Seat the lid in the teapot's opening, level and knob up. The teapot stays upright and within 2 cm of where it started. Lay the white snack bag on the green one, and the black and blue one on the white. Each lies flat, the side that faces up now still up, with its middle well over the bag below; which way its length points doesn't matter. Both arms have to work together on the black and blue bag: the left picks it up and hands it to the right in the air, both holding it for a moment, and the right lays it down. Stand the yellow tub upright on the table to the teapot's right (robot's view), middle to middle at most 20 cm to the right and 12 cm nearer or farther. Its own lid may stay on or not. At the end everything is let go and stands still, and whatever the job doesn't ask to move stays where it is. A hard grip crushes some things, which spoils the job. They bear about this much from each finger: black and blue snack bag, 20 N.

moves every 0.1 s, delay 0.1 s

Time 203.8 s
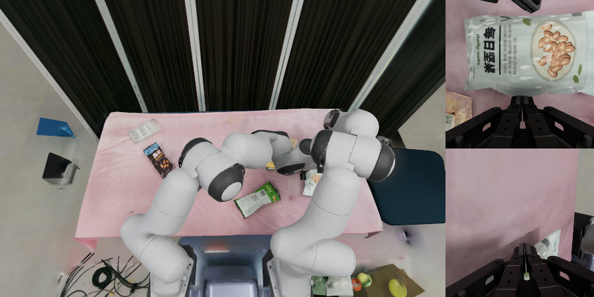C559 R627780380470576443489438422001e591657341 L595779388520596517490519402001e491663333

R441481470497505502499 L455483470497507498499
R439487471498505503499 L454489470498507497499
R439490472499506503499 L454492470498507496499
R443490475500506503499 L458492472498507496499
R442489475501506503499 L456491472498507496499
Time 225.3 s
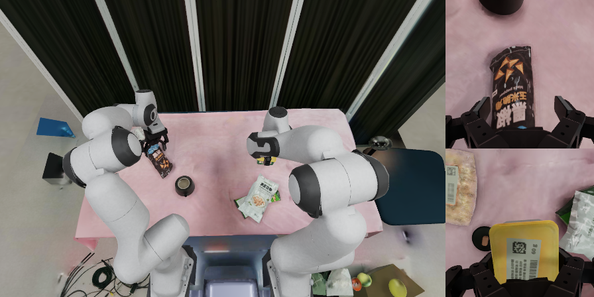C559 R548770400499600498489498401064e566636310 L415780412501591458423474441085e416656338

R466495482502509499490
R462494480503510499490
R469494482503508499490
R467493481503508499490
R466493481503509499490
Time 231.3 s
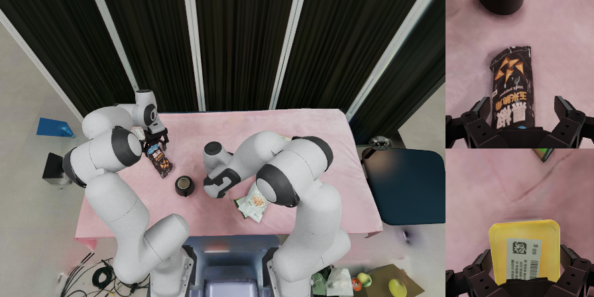C559 R491793377500600500455500411085e547645323 L415780412501591458423474441085e416656338

R503473497
R503467497
R503464497
R513460504
R522458510500499501500
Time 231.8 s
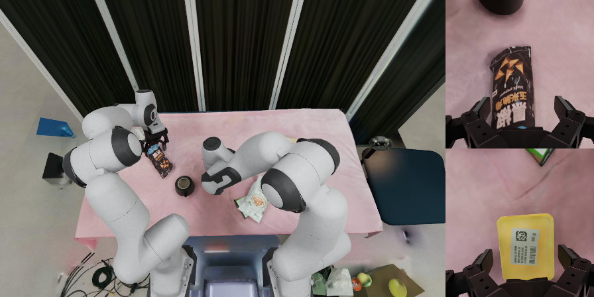C559 R491783379501600500455500411085e550642318 L415780412501591458423474441085e416656338

R533464518
R539470522500498501500
R542477522499498500500
R532485513
R530486514499498501500
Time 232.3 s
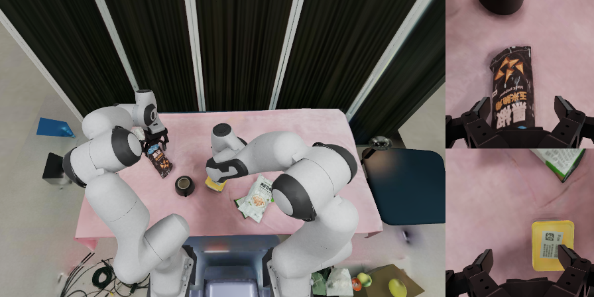C559 R503773388501600501457501410085e556638313 L415780412501591458423474441085e416656338

R530485516
R534482520499497501500
R528484516
R529483518499498501460
R529483518499498501460
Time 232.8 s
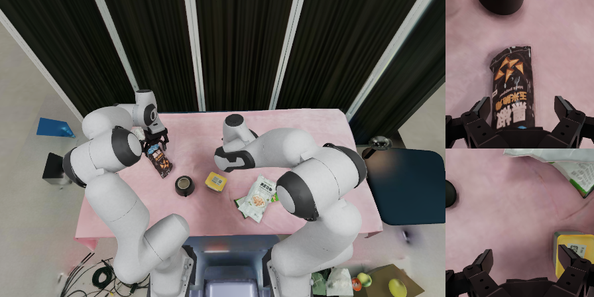C559 R514769396501600501460501408083e559637312 L415780412501591458423474441085e416656338

R533481521499498501460
R527484516499499501472
R528483517499499502486
R529483518499498502500
R533482521499497502500
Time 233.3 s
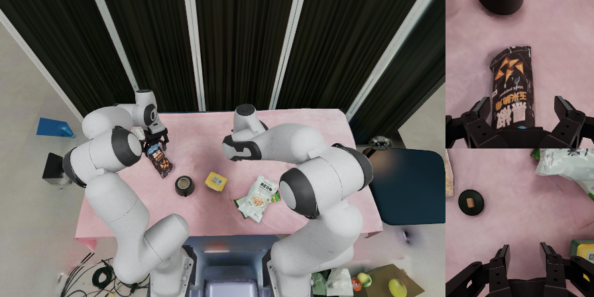C559 R524765404501600500463501407041e561637313 L415780412501591458423474441085e416656338

R526485516
R528490518
R529496519499499502500
R533501523499498502500
R525504518
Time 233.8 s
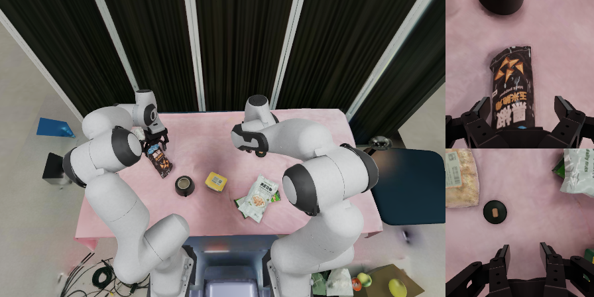C559 R536761412502600501465502406041e564637314 L415780412501591458423474441085e416656338

R523515519
R519523518
R517527518
R516527519
R512521516
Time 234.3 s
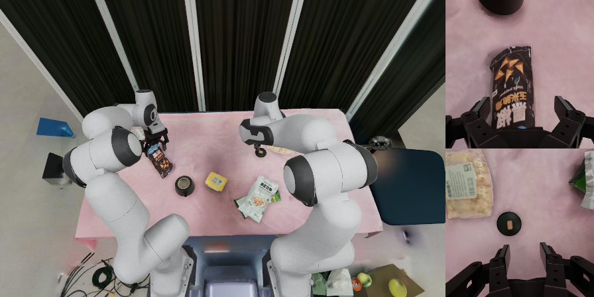C559 R545766417501600499466500406041e565640320 L415780412501591458423474441085e416656338

R510518515
R507514513
R506512511
R506512510
R506511510
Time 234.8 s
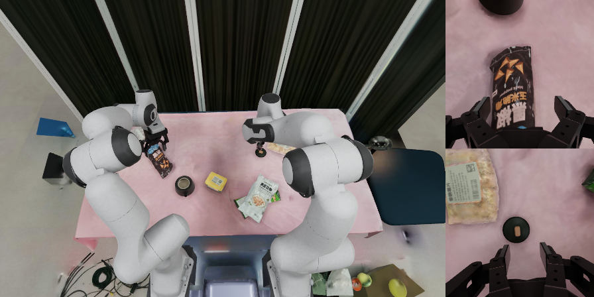C559 R548771420501600499466499406041e566642325 L415780412501591458423474441085e416656338

R507511510
R507511510
R507511510
R505508508
R503506507
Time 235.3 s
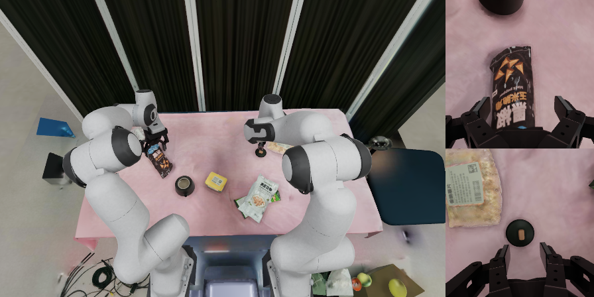C559 R550774422500600499466499406041e566643327 L415780412501591458423474441085e416656338

R502504506
R502503506
R502503505
R501503504
R500503503
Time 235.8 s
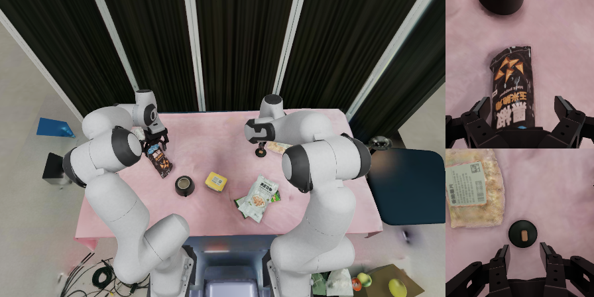C559 R551775423500600500466500406041e566644328 L415780412501591458423474441085e416656338

R498502501
R497500501
R497499500
R498499500
hold
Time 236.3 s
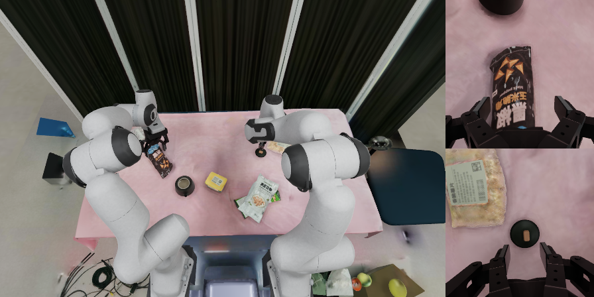C559 R550775423500600500466500406041e566645329 L415780412501591458423474441085e416656338

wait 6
R500509498
R499519497
R499528496
R499535496
R499533496
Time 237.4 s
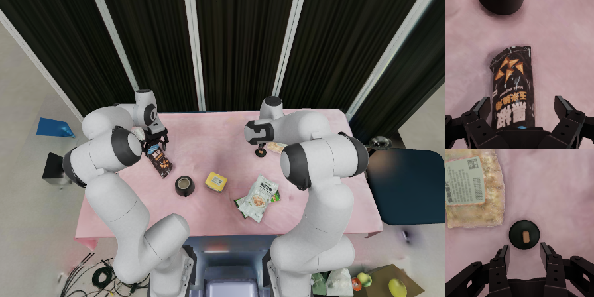C559 R550779423499600500466499406041e566646331 L415780412501591458423474441085e416656338

R500527497
R500519498
R500512499
R500509500
R500509500
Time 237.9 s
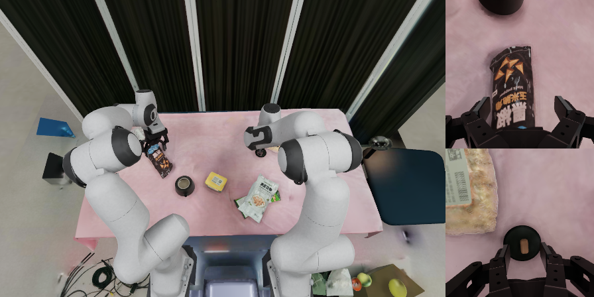C559 R550789422499600499466499406041e565650336 L415780412501591458423474441085e416656338

R500507500
R500505500
R500503500
hold
hold
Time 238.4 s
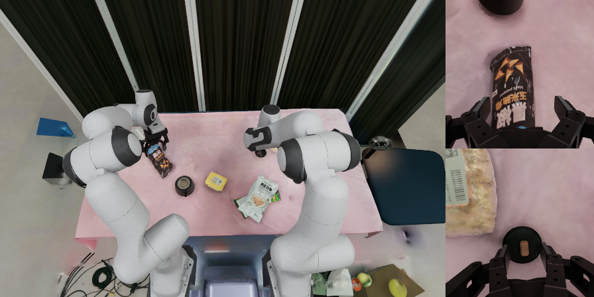C559 R550790422499600499466499406041e565650337 L415780412501591458423474441085e416656338

hold
hold
R502501499
R502501499500500499460
R502500499500499499460
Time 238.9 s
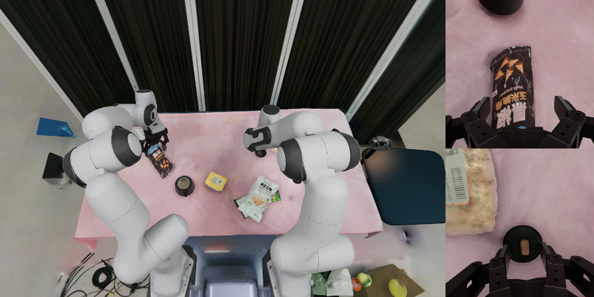C559 R550790422499600500466499406038e565650337 L415780412501591458423474441085e416656338

R501500499500500499461
R501500499500500499476
R500500499500500499490
R500500499500500500490
R500500499500500500490
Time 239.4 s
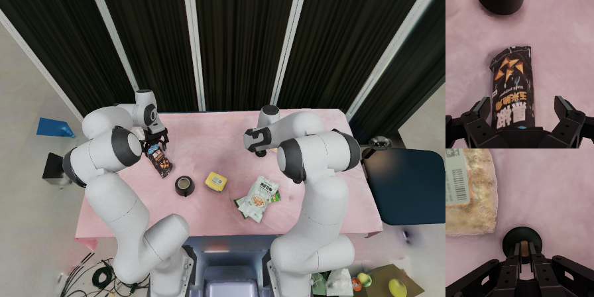C559 R550790422500600500467500406010e565650336 L415780412501591458423474441085e416656338

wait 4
R500486499
R500473499
R500456499
R500441498
R500437496
R499439495
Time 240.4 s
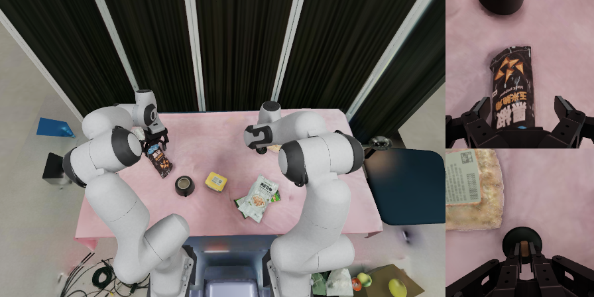C559 R550780424501600501467501406010e565647332 L415780412501591458423474441085e416656338

R498457494
R497474493
R496489493497500502490
R496496493497500502490
R496497494497500502490
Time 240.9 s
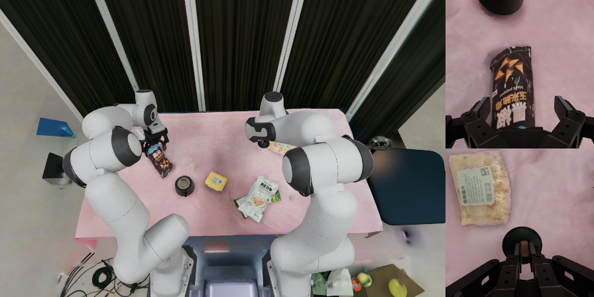C559 R551770423502600502466502406010e566642325 L415780412501591458423474441085e416656338

R495496495498500502490
R495495497
R495494498
R496494499
R499495500
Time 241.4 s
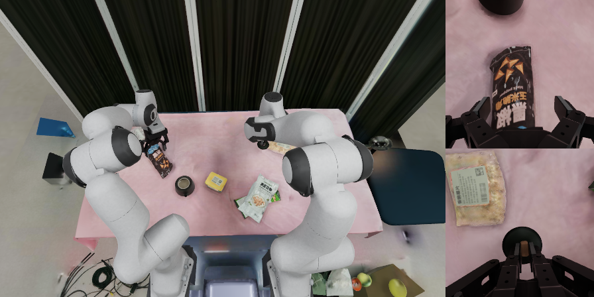C559 R550770422501600500466500406010e566642325 L415780412501591458423474441085e416656338

R500497501
R502499501
R501501501
hold
hold
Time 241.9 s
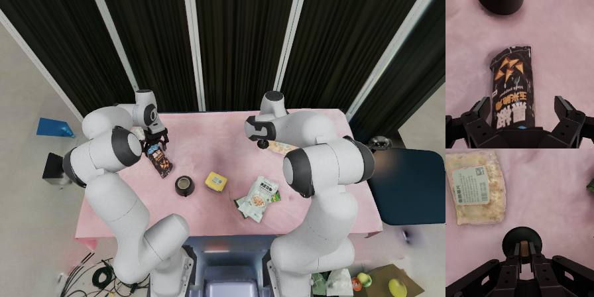C559 R550769422500600500466500406010e566642324 L415780412501591458423474441085e416656338

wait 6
R487502494
R473502488
R472502487
R465501483
R462500480
R459498477
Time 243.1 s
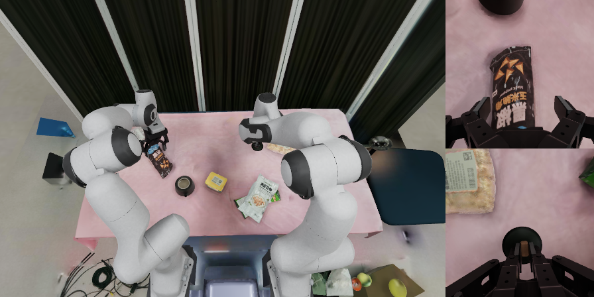C559 R540770418499600499468499405010e564642323 L415780412501591458423474441085e416656338

R467497481
R467495480502502499490
R467495480502502499490
R463495478502502499490
R470495481502502499490
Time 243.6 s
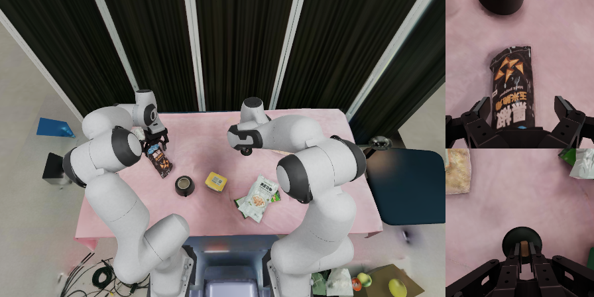C559 R526770412499600497469497405010e561641322 L415780412501591458423474441085e416656338

R468496480503502499490
R467496479503503499490
R463496478503503499490
R470496482503502499490
R468496482503502499490
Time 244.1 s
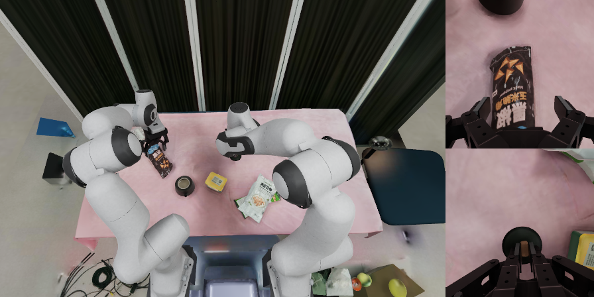C559 R512770404499600497468497405010e557641320 L415780412501591458423474441085e416656338

R468496482504502499490
R464496480504502499490
R471496483504502499490
R469496483504501498490
R468497484504501498490
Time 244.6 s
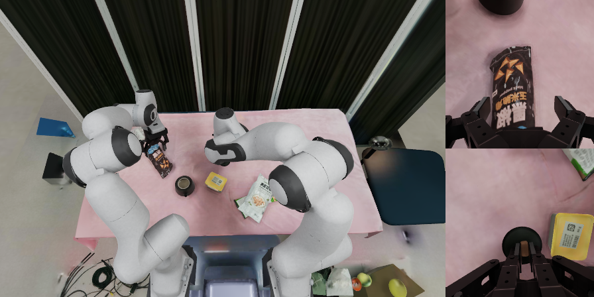C559 R499770397499600496468496405010e554641318 L415780412501591458423474441085e416656338

R463497483504502498490
R470497488504501498490
R468497489504501498490
R466498490504501498490
R462499488504501498490
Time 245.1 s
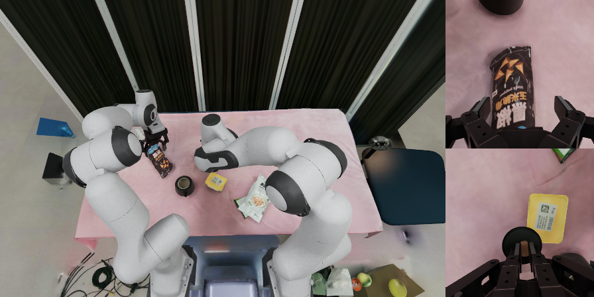C559 R486769389498600497467496406010e551641317 L415780412501591458423474441085e416656338

R468501492504501497490
R466503491503501497490
R464504491503501497490
R460504489503501497490
R467504493503500497490
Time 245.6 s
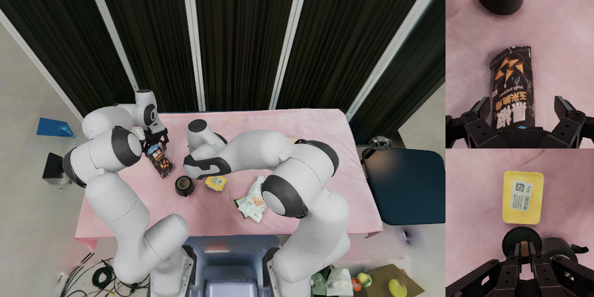C559 R473768383497600497467497406010e547642317 L415780412501591458423474441085e416656338

R466503491503500497490
R467503492503500497490
R468503493503501497490
R470503494503501497490
R477503498503501497490
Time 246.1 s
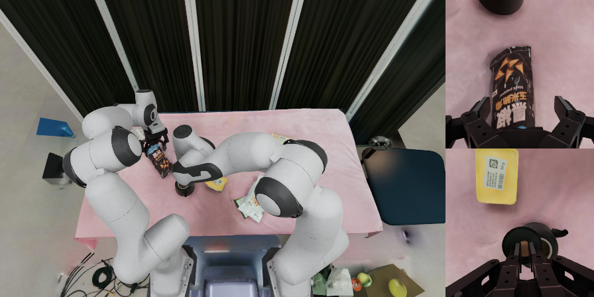C559 R460768376497600497467496406010e543644318 L415780412501591458423474441085e416656338

R481503500503501497490
R485503502504501497490
R486502502504501497490
R487502502504501497490
R488502502504501497490
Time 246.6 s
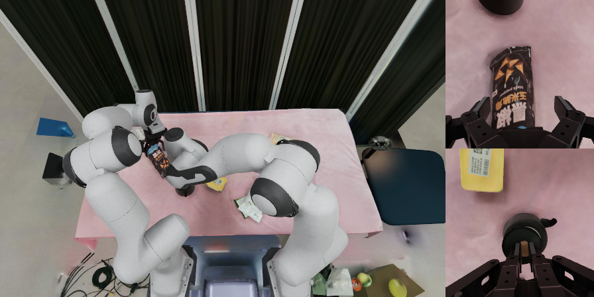C559 R454769374497600497467496406010e540645318 L415780412501591458423474441085e416656338

R489502502504501497490
R490503502504501497490
R490503502503501497490
R493503504503500497490
R495502505504500497490
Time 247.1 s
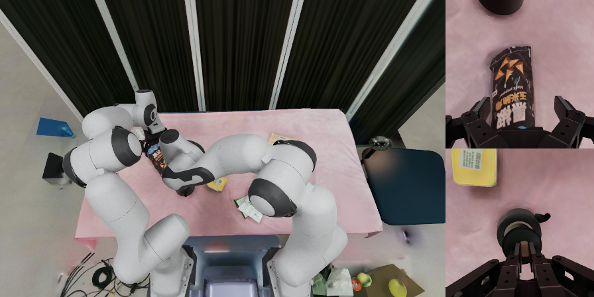C559 R451769372497600496467496406010e539646319 L415780412501591458423474441085e416656338

R497502507504501497490
R498502506504501497490
R498502506504501497490
R498502506504501497490
R498502505503500498490
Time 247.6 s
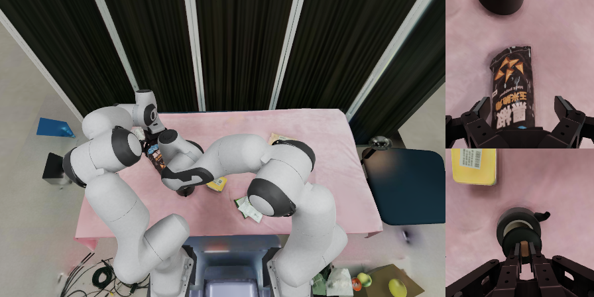C559 R451769373499600498467498406010e538646319 L415780412501591458423474441085e416656338

R499502504
R500501503
R501500503
R502500502
R502499501
